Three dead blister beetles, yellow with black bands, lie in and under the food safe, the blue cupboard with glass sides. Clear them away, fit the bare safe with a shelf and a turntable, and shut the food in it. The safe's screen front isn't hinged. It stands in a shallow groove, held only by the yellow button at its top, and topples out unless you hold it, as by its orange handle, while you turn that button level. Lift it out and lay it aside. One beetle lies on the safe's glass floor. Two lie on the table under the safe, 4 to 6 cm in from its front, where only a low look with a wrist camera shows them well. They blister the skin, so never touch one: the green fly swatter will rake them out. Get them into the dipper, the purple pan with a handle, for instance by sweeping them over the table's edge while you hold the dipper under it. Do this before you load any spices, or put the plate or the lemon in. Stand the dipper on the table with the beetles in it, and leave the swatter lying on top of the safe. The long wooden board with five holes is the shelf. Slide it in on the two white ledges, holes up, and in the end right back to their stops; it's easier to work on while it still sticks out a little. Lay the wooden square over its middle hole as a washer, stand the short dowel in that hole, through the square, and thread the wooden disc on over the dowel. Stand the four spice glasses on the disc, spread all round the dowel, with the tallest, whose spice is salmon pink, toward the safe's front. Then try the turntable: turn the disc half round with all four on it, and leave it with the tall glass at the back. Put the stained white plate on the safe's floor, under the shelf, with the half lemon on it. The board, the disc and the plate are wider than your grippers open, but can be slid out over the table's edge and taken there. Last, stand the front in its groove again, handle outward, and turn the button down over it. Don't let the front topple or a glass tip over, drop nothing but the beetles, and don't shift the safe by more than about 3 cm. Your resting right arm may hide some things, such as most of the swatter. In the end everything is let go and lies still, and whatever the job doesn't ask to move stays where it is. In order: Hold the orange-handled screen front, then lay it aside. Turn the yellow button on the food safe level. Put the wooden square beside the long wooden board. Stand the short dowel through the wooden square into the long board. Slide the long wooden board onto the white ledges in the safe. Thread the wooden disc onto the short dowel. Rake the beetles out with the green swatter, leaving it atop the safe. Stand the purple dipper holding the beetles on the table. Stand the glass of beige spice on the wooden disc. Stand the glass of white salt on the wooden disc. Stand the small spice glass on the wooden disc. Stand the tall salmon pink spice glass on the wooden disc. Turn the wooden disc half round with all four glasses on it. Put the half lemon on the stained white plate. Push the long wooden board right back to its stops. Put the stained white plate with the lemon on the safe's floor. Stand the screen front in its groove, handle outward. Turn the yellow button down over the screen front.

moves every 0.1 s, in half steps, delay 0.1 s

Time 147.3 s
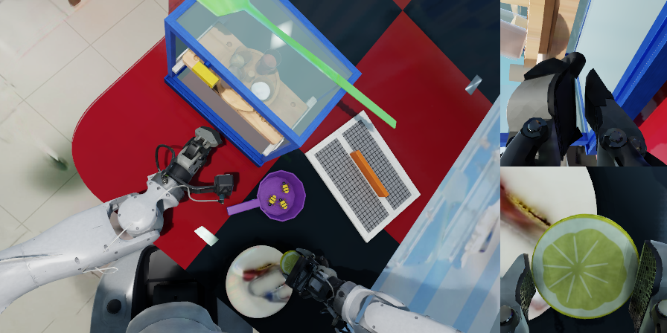C576 R569698208456582537559496580063e631576176 L523683291561522576512592464000e414644210

R399526429490514497490 L505490454444484470540
R437530458494508500490 L497494452442484470535
R465532480 L493494451442484468516
R492534497 L487494451446484466505e488516447
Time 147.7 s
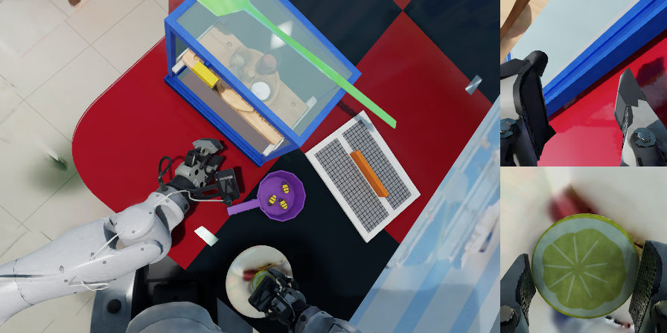C576 R554704197462585536566497575063e633591178 L523682281560541569534565432041e412646203

R498532498 L483496449446484466500e486516443
R498518500502500500524 L476500446444484464500
R498506502502500500524 L472500446446484462500
R498500500500500500519 L466504442448484462500
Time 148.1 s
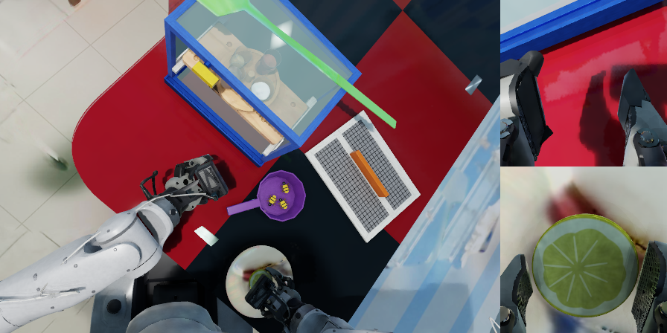C576 R554708196462585536566497575075e633597178 L520682270565551557554523419044e408648193

L462506439448484462500
L456512435448484462500
L454516433449484460500
L451524426449486458500
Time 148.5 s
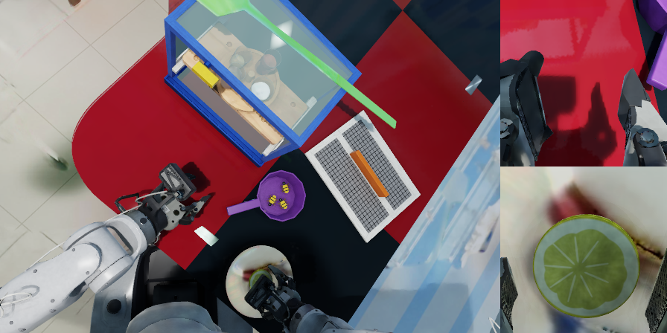C576 R554708196462585536566497575086e633597178 L513684257574550545562476425044e401646180

L447528424449486458500
L441536420449486458500e466462417
L440542416451488459500e471460422
L438554410451488459500
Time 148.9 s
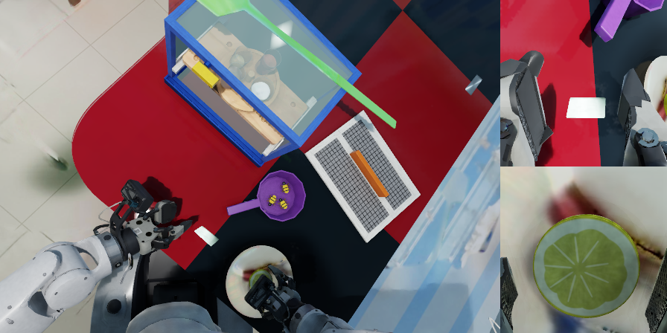C576 R554708196462585536566497575086e633597178 L504688240586538535552433446044e394640165

L436560407451488457500
L437568399453490455500
L435574397455490455500
L443576398457494459500
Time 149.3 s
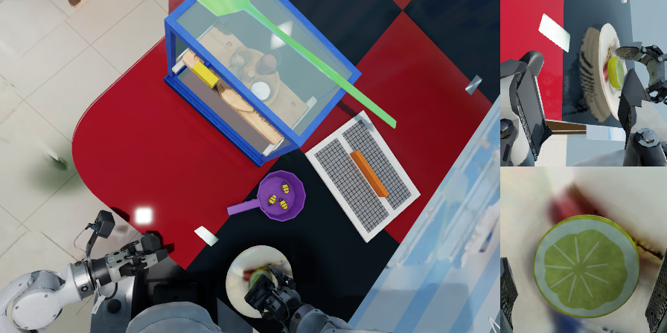C576 R554708196462585536566497575086e633597178 L493697221594517531525407475044e391635155

L451574402461496461500
L466556434474496472500
L479542458485498485500
L493518483494500494500
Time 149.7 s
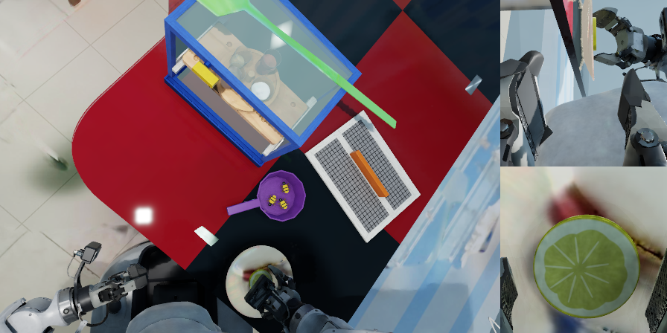C576 R554708196462585536566497575086e633597178 L484708204595501530502400497044e395638154

L492508503496492498500
L496502506
hold
hold
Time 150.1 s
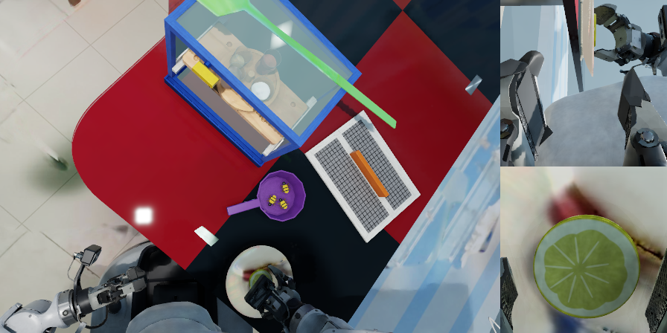C576 R554708196462585536566497575086e633597178 L483709203595500531500400499044e400640149

hold
R500488502
R500474502
R518462501495504508500
R536458500489510515500
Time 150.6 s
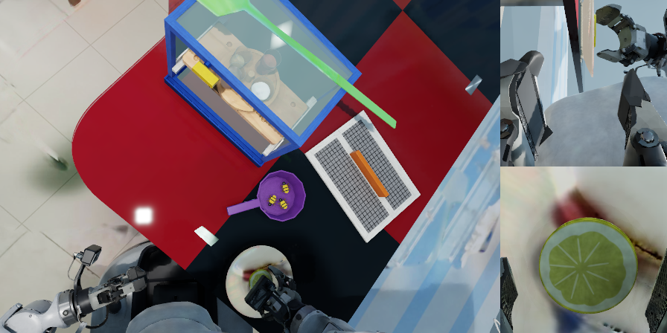C576 R553705196460585536566499575086e633593178 L483709203595500532500400499044e401640149

R570478501478522523500
R588496500472530532500
R596504501470534530460
R584502498468536528460
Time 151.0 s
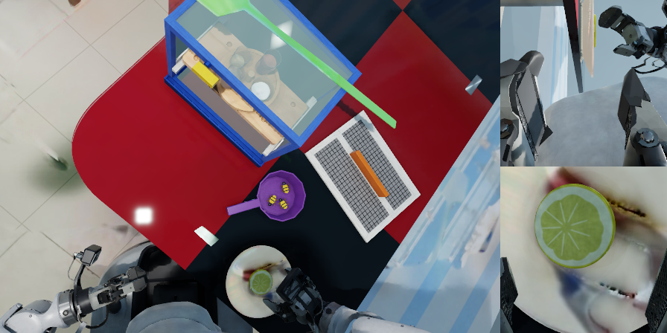C576 R563700194447580529574527561081e632579177 L483709203595500532500400500044e401640149

R557496494466536528460
R543494489464538526465
R523492486464540526477
R511496479464540524489
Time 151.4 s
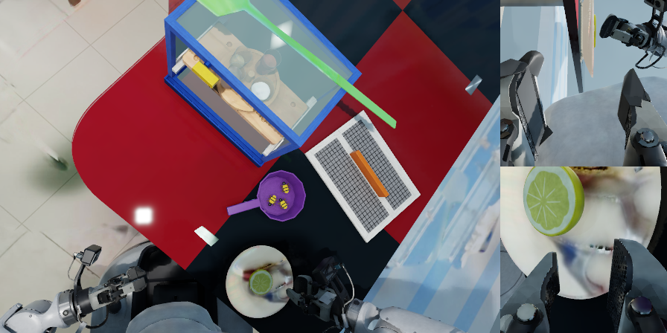C576 R571698192437574525577556530027e631576177 L483709203595500532500400500044e401640149

R508508476464540528500
R510516477464538532500
R519532479470532530500
R525542484474528528500
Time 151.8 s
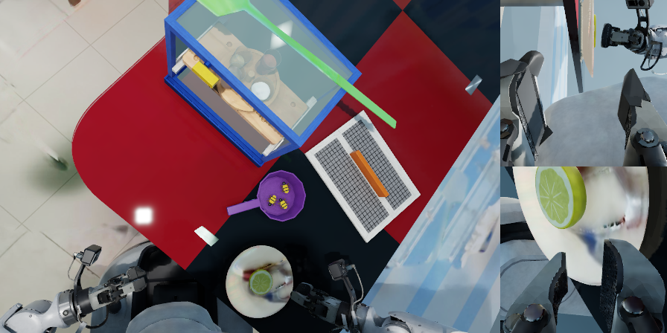C576 R572699189429566525566575493021e632580177 L483709203595500532500400500044e401640149

R517544489485516515500
R506540494494504504500
R500520500
R502508504
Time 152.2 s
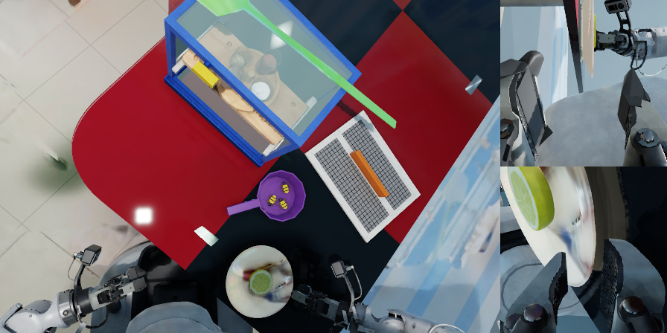C576 R574706187425561526558579480021e633590178 L483709203595500532500400500044e401640149

R504502502
R504502502
R504500502
hold
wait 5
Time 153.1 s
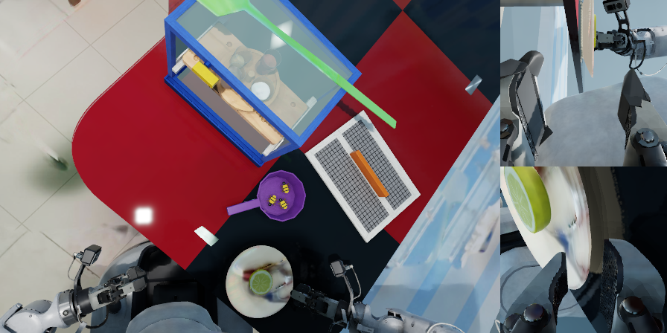C576 R574706187425561526558579480021e633591178 L483709203595500532500400500044e401640149

R502504502
R502506500
R500506500
R498506500
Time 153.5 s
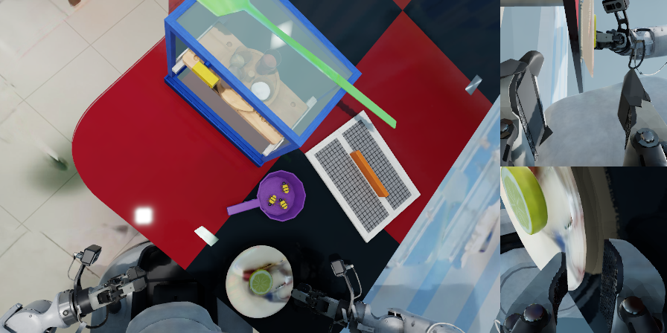C576 R575707187425561526558579480021e633591178 L483709203595500532500400500044e401640149

R496506500
R496508500
R498508500
R498508500
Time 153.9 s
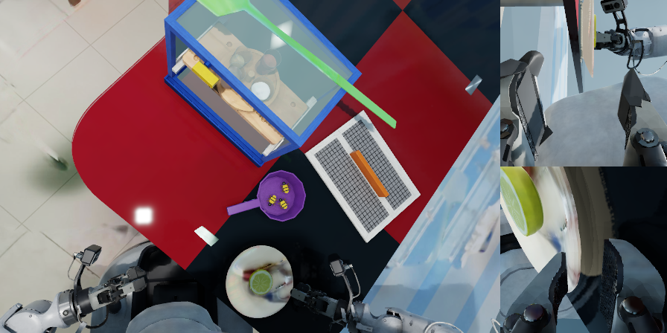C576 R575708187425561526558579480020e633592178 L483709203595500532500400500044e401640149

R500500500
hold
hold
hold
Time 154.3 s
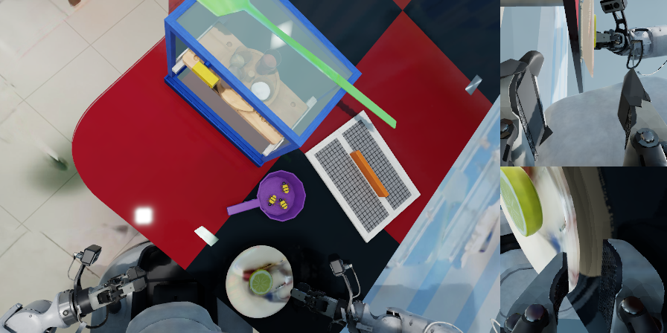C576 R575708187425561526558579480020e633593178 L483709203595500532500400500044e401640149

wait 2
R494498502
R490494503
R488494503
R490498503
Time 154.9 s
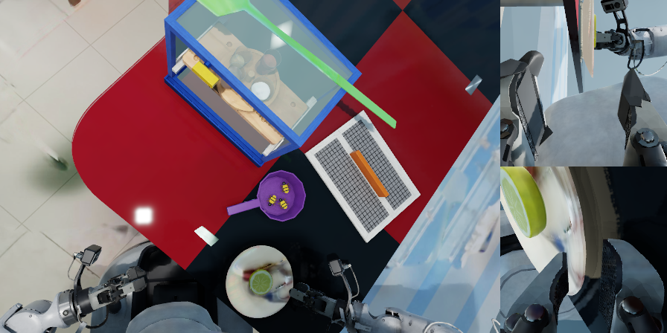C576 R573707187425561526558579480020e633592178 L483709203595500532500400500044e401640149

R479500509
R469500512
R459496515
R455496517
